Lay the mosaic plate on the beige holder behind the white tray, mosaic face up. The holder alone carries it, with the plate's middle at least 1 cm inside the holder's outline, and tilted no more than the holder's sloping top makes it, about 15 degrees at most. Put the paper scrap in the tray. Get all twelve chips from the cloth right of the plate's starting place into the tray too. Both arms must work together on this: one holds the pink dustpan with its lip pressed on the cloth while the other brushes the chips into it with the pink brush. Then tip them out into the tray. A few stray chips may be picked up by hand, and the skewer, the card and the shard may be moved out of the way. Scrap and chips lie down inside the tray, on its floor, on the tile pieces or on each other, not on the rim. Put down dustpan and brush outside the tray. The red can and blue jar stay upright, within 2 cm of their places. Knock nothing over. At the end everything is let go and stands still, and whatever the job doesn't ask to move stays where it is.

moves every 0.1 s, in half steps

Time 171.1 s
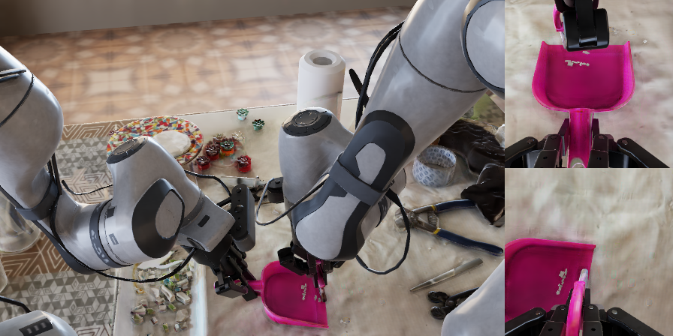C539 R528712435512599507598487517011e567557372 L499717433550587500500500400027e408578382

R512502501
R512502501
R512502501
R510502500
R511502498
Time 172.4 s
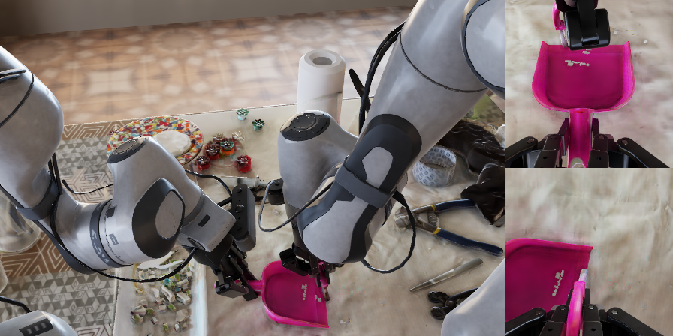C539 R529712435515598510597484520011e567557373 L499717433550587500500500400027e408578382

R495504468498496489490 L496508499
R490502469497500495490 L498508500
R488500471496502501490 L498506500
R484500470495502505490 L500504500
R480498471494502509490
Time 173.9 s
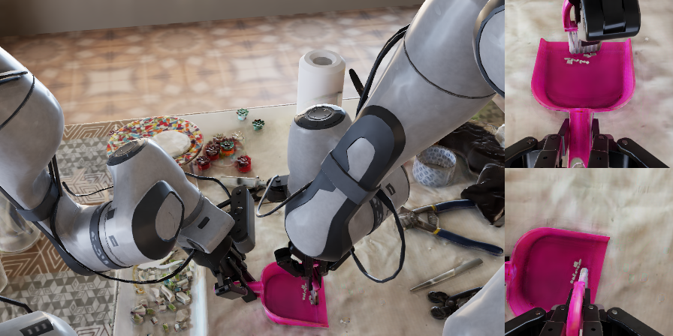C539 R525710431504600504598495520011e568556368 L499718433550587500500499400027e408579382

R508442481506498493490
R518460471507498487490
R528476463506498481490
R542484456508500473490
R548486459511502470490
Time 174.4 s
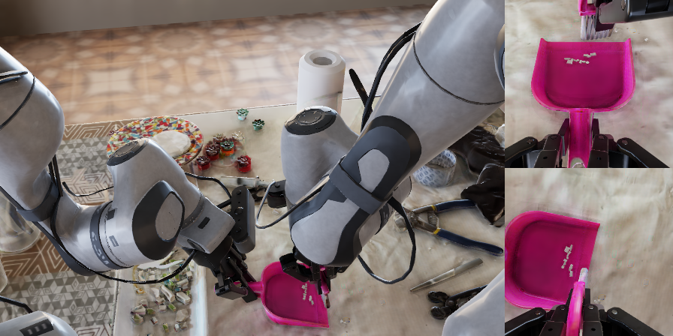C539 R529708426514599506596485522011e570555362 L499718433550587500500499400027e408579383

R542482468512502474490
R538480475511502476490
R535478481511502478490
R534478487511502480490
R529478490510502484490
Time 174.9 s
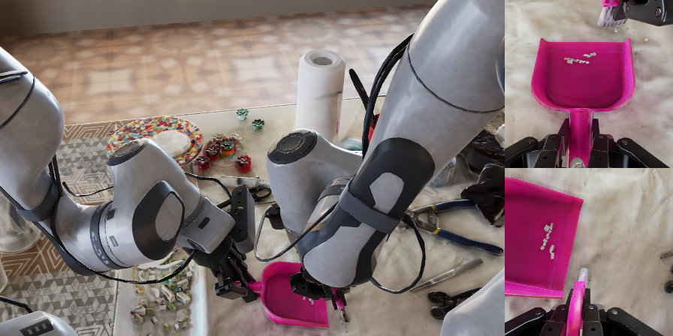C539 R535710421527596508594472522011e569555361 L499718433550587500500499400027e408579383

R526478491511502486490
R522476494511502488490
R516480499510502490490
R511484504510500492490
R509490506508500493490
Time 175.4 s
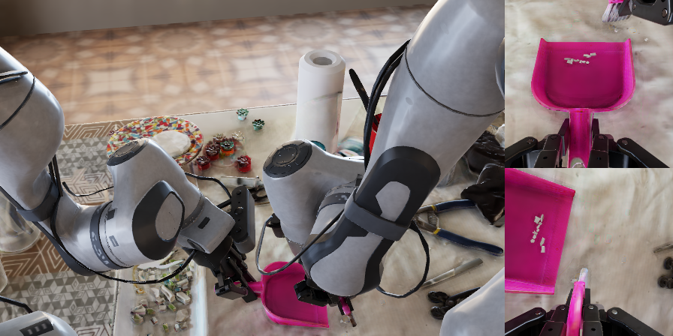C539 R538711419531595510592468521011e568555360 L499718433550587500500499400027e408579383

R505488505507502495490
R503488505505502497490
R499488504505502497490
R499486506505502497490
R499486506505502497490
R497486505505502497490
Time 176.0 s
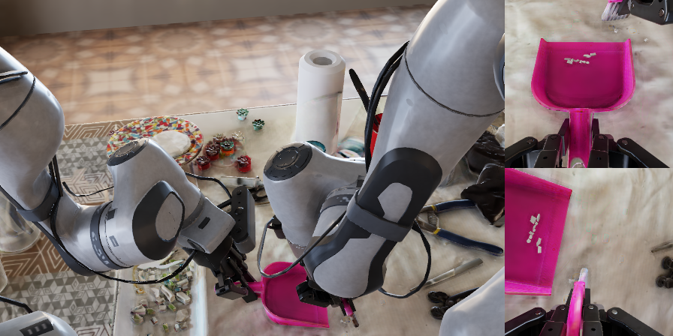C539 R538711419532594510592467521011e568555361 L499718433550587500500499400027e408579383

R499486506
R499486506
R501486506
R503488507
R503492503
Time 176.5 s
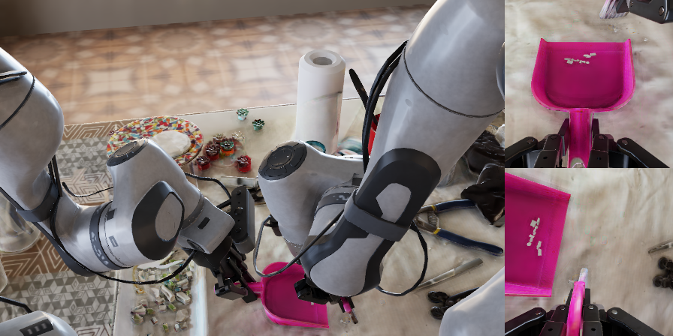C539 R538709420533594511592465520011e568555360 L499718433550587500501499400027e408579382

R502496500
hold
R501502496
R501504496
R501504496
R501504496
R501502496
hold
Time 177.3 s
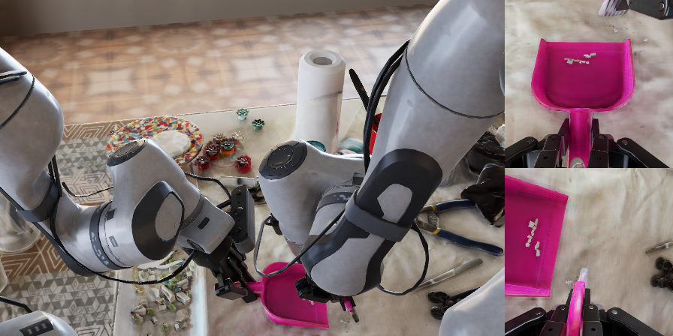C539 R538709420533594512592465519011e568555359 L499718432550587500501499400027e408579382

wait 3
R496500499e500500498
R493500503e500500500
R491500502502500502490e500500500
R493500505e500500500
R493500505
R493500505
R493500505
R495500505
R493500505
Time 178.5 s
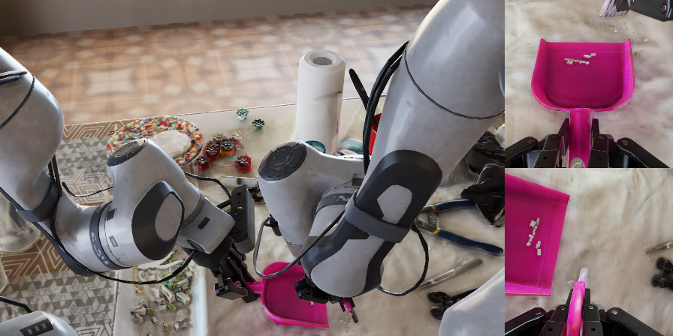C539 R538709420533594512592465520011e568555359 L499718433550587500501499400027e408579382

R495500503
R496500501
hold
hold
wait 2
R500480500 L500486500
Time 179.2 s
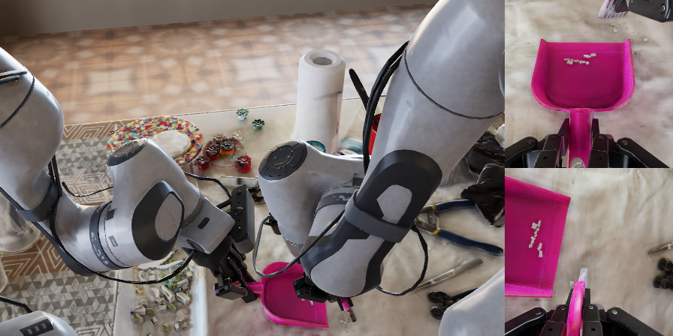C539 R537709420532594512592466519011e568555358 L499718433550587500501499400027e408579382

R500460500 L500472500
R502462500498504500490 L498464500
R505470497498506498490 L494464499
R508484493497512495490 L491474486497500503490
R506496491495520495490 L489484473496498507490
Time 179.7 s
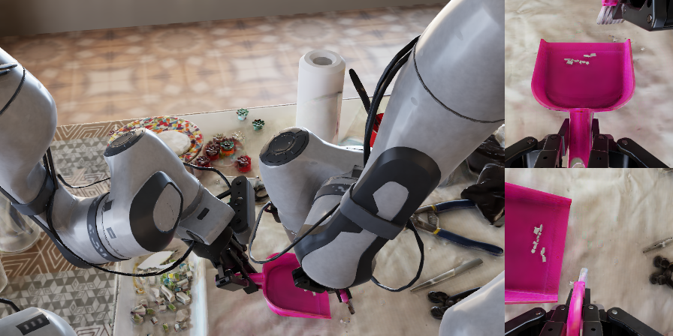C539 R537705421531594512594467513011e570555354 L499712433550586501501501400027e407576378

R504502489495530497490 L486488450496496509490
R502508490495540497490 L486490433497496514490
R502512490493540496490 L482488424499494516490
R502516492493538496490 L479488428500494518490
R502514492493528496490 L480490451501494515490
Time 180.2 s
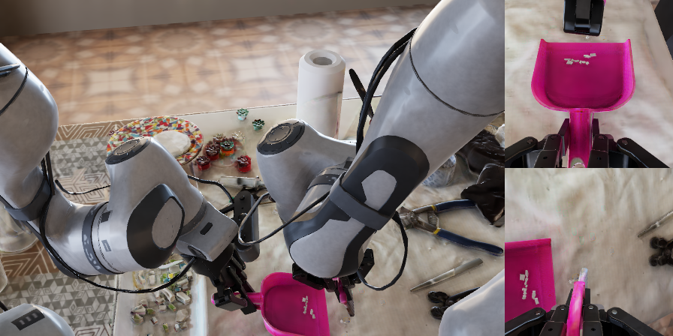C539 R537705421533594506594468493011e569555356 L498711419545589498501497400027e410569371

R502514492491522496490 L480490467503494513490
R502512492491520496490 L487490477504492509490
R504518493493514496490 L494498489505494505490
R503526495493510496490 L498508500503494503490
R504532493493506496490 L504512509
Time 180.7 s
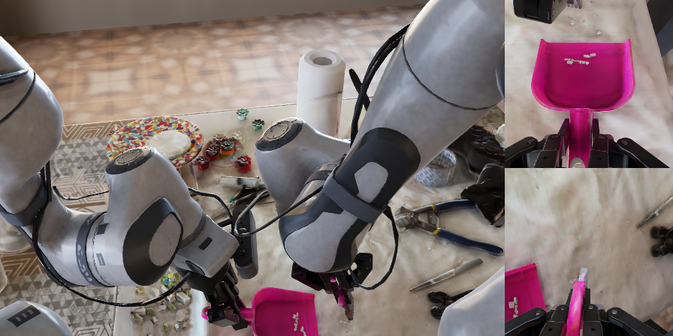C539 R537707420533594501593468485011e568555360 L494712413539592499503497400027e415565366

R503532495493502496490 L509514514
R502528498 L515508516
R500526502 L517504514
R499526504 L519502514
R501524504 L517500514
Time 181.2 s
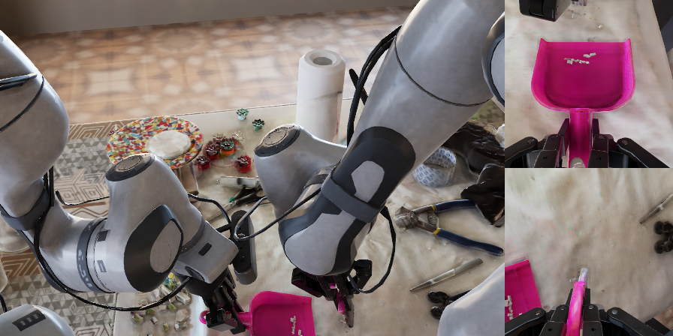C539 R537710419534594499593467485011e567556364 L494714413538592500504498400027e416566367

R501524504 L517500514
R501524504 L517498514
R501524504 L517496514
R501522504 L517496514
R501518504 L517496514
